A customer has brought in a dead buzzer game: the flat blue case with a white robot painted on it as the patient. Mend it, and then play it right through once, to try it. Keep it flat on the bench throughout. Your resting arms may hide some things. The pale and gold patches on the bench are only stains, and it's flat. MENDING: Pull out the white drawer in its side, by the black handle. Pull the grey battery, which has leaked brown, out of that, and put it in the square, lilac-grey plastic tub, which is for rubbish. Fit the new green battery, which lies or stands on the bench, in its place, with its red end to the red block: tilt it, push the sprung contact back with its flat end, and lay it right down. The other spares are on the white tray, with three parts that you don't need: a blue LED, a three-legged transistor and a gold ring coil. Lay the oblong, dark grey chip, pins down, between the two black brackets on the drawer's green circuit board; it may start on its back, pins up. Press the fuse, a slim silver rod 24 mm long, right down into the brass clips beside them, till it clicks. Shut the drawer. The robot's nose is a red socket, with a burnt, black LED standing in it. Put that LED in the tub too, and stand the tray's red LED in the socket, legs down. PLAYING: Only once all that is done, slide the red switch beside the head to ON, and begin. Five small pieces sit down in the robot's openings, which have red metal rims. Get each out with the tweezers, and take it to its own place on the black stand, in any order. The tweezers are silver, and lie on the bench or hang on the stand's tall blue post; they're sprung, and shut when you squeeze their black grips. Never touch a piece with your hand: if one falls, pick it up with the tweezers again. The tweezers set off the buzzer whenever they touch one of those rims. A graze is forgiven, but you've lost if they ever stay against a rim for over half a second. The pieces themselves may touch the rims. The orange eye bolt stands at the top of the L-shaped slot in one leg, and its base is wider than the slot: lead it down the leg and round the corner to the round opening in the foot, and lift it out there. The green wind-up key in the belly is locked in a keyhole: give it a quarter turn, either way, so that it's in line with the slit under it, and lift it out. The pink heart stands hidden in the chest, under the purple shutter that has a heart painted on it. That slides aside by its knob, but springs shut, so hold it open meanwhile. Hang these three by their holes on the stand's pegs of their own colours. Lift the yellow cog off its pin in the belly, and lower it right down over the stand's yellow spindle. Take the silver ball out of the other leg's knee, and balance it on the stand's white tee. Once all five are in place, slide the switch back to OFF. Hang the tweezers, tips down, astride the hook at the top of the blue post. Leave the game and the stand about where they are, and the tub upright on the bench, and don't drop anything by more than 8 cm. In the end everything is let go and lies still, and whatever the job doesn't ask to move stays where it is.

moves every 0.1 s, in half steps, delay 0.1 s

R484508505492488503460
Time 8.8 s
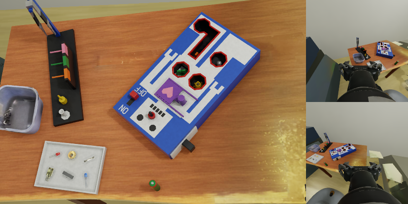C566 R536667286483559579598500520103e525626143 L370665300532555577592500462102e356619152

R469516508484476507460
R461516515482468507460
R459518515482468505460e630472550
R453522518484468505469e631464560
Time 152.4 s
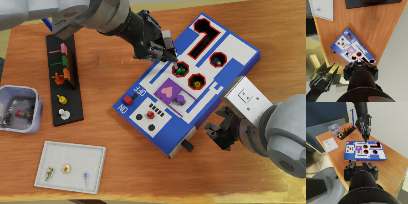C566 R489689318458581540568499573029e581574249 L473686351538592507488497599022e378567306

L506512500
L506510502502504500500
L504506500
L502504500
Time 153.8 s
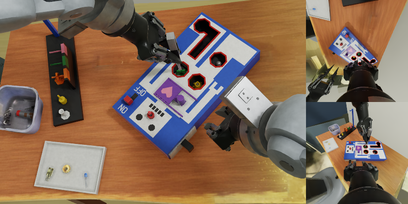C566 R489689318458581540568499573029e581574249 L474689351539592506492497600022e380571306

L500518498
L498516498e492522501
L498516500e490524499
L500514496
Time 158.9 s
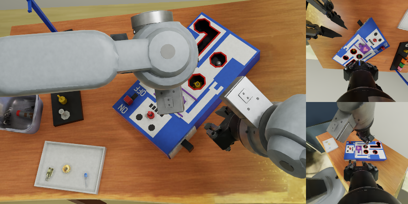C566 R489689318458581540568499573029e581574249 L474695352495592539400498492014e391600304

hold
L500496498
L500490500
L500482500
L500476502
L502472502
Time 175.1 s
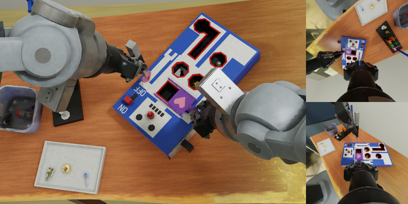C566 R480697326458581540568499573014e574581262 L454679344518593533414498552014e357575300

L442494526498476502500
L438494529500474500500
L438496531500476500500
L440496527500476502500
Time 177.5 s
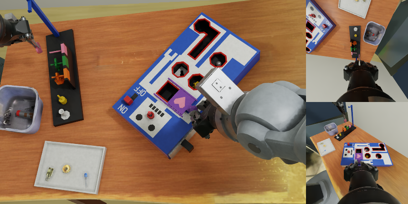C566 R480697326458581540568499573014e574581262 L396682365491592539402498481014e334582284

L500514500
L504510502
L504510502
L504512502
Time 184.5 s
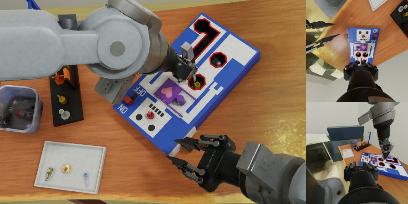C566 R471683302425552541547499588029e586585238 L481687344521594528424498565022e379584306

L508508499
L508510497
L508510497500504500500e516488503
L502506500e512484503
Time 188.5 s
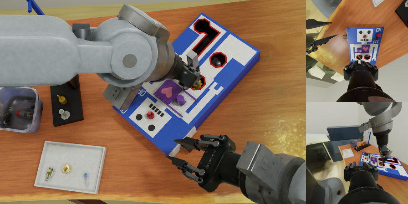C566 R471683302425552541547499588029e586585238 L482693343521594527426498568018e383583306

L476448506500512500500
L448464502500524502500
L440478502500520504500
L444486496498522502500e461444489
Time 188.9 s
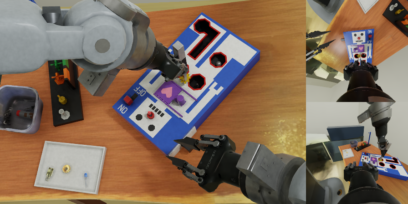C566 R471683302425552541547499588029e586585238 L473685343523594524434497575018e374575305

L439490494498528502500e463438487
L430492505500524504500
L434494499500524502500
L433492495500526502500e469448482
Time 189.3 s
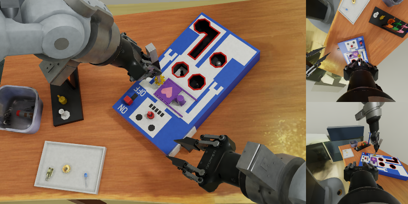C566 R471683302425552541547499588029e586585238 L463684342525595519448497586018e367567303

L436494499498522502500e481440483
R477488518502498502500 L442490502500524502500
R454478533502494504500 L438494503500524500500
R439472543502490504500 L434492503500522500500
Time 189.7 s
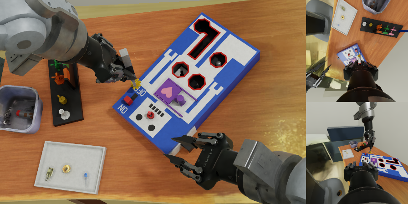C566 R467681305423551540546500589029e584586241 L448684341528595512467497594018e361558299

R462482529502494502500 L460494503500514500500e495468488
R462480529502494502500e486510529 L462492505500514500500e497468490
R453478536502494502500 L450492502502522500500
R439470545504492504500 L432494507502522500500
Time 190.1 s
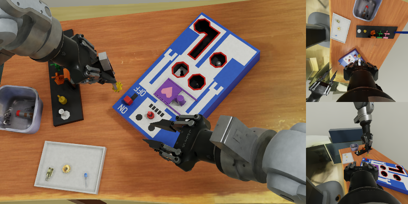C566 R458677312421549537542499591029e581587249 L438684341529595508481498598018e357554296

R462484527502494502500 L458494505500514500500
R464482529502494502500 L460492507500514498500
R455478535500492502500 L450490504502522496500
R441468545502490504500e471516542 L432494507502522498500
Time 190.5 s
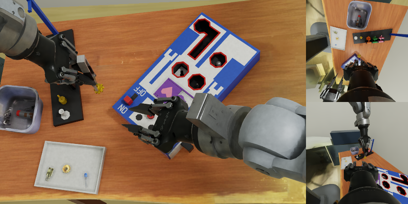C566 R449673317418547533537500593029e577589257 L428683340531595503495498600018e353552294

R462480531502494502500e482516523 L460494507502514500500
R462484527502496504500 L461492509502514498500
R452482532500494504500 L450490504502522496500
R441472541502492504500 L430494507502522498500
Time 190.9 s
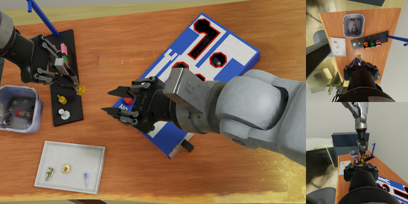C566 R441669324415544529533500595029e572590264 L418683339533594499509498600018e349551291

R462480531502494502500 L458492507502514500500
R462482529502494502500 L469508508502510498500
R451484536502494502500 L468522506502514496500e488524501
R441478539502494504500e461522537 L456534503500512500500
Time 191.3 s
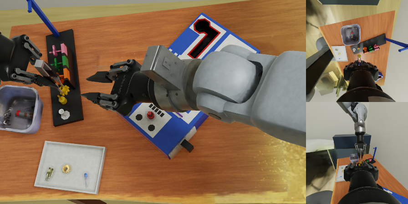C566 R432665330413542526528499596029e566592271 L410685339534594496520497598018e346553290

R460486529e474520522 L472522506500508500500
R467500518500498500500 L490504507
R465508513 L498498506
R465506511 L500496504
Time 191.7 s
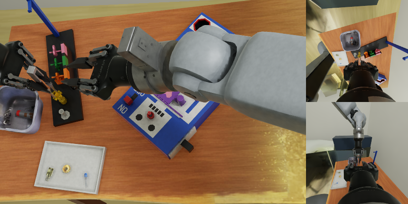C566 R424664335412542524526499596029e560595276 L406688340534594494524498597018e345556290

R473506510500498502500 L500496504
R479506510e483518509 L502496504
R481506507 L500496504
R484504503 L500496504
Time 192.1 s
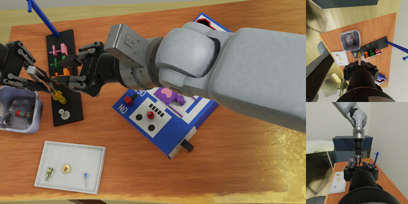C566 R420665337412541524526499597029e556597279 L406688340534594494524498597018e345556290

R486502503 L500498504
R486504505
R486504505
R486504503
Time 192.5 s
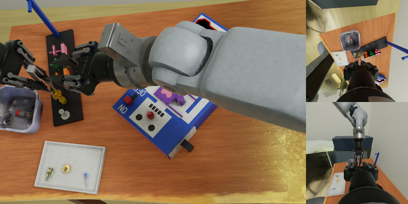C566 R417665337412541524525499597029e554598280 L406688340534594494524497597018e345555290

R492502503
R496500500
hold
hold
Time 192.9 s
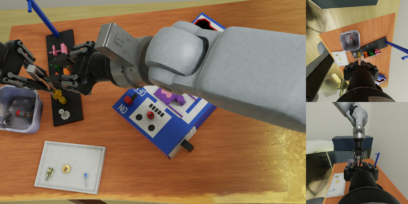C566 R417666338412541524525499597029e554598280 L406688340534594494524497597018e346555290

R512502495 L504500500503500510500
R523504492 L506500498505500518500
R525504492 L512498495503502514500
R521504490 L504502494501500512500
R517504491 L500502496503498512500
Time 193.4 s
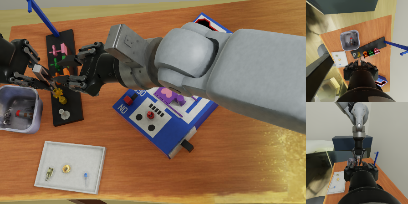C566 R420666337412541524526499597029e556598278 L407688340525597497524497597018e349552292

R516504493 L504500496503500510500
R514502495 L504500494501500508500
R512502493 L502500498501500508500
R512502495 L502500498503500508500
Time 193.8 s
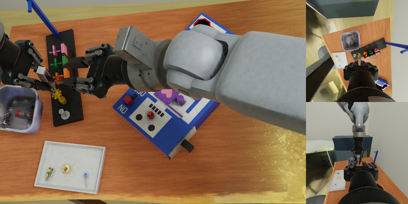C566 R424667336412541524526499597029e558597277 L408688340517598498524498597018e353550293

R506502496 L504500498505500516500
L506502496506500524500
L510500493503502514500
L504500496
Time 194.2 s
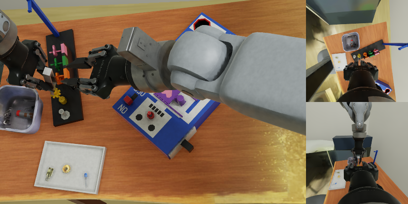C566 R425667336412541524526499597029e559597276 L409688340506600501525497597018e358548295

L496500498
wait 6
L500504502
L500508502
R492512501 L500516502
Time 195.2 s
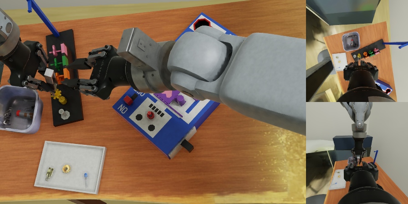C566 R424667336412541524525499597029e558598276 L409688340506600502525497597018e359548295

R484524503 L502520500
R480532503 L502520500
R482532503 L502518500
R488522503 L502512500
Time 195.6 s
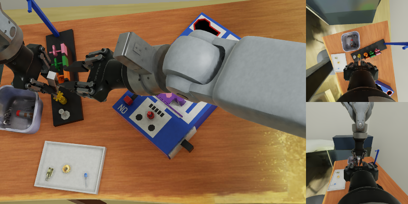C566 R421671336412541523525499597029e555599278 L409692340506600501524497597018e360550296

R488516505 L502510500
R486512507 L502510502
R486510505 L502510500
R488508503 L502508502
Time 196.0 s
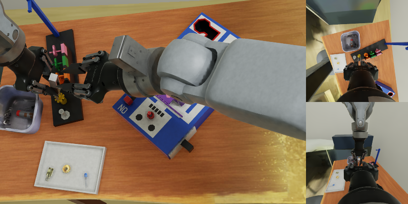C566 R419673337412541523525499597029e553601279 L409694339506600501524497597018e360551297

R492506503 L502504502
R492506503 L502504502
R490506505 L502506500
R488508505 L502508500
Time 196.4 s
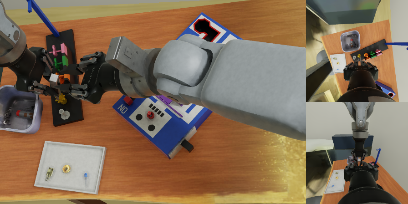C566 R417674337412541523525499597029e552602280 L409694340506600501524497597018e360551297

R490506505e494516498 L502506500
R496502502e498514496 L502504502
hold
hold
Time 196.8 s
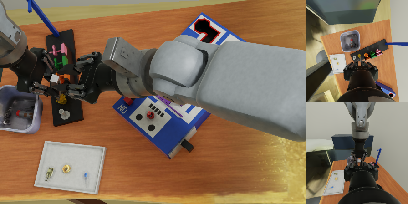C566 R416675337412541524525499597029e551604280 L409695340506600501524497597018e360552297

hold
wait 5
R500500500500500500480
R500500500500500500480
R500500500500500500485
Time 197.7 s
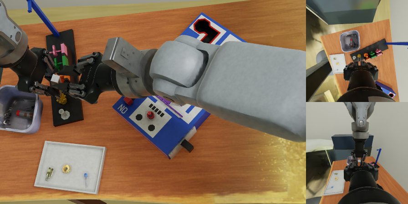C566 R416675338412541524526499597015e551604280 L409695340506600502525497597018e360552297

R498500500500500500495
R498500500500500500495
R500500500500500500495
R500500500500500500505
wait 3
L500500500498498500514
hold
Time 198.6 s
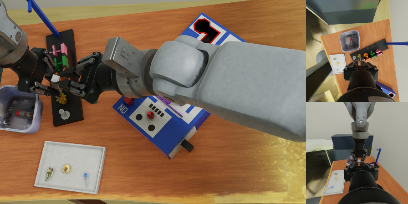C566 R416675337412541524525499597015e551604280 L409695340506600501525497597020e361552297

L498498500500500500496
L498500498500500500491
L498498500500500500492
hold
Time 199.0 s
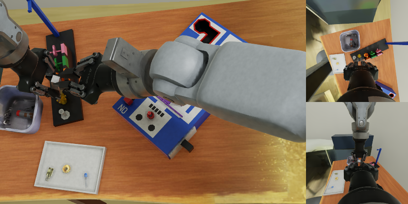C566 R416675337412541524525499597015e551604280 L409695340506600501525497597021e361552297

hold
hold
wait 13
R500502500500500500515
R500500500500500500515
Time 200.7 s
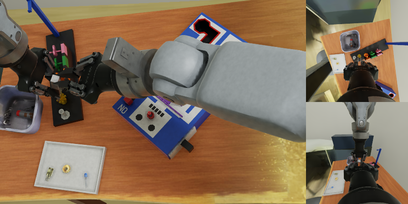C566 R416675338412541524526499597017e551604280 L409695340506600501525498597020e361552297

R498500498500500500512
R498500496
R498500496
R498500496
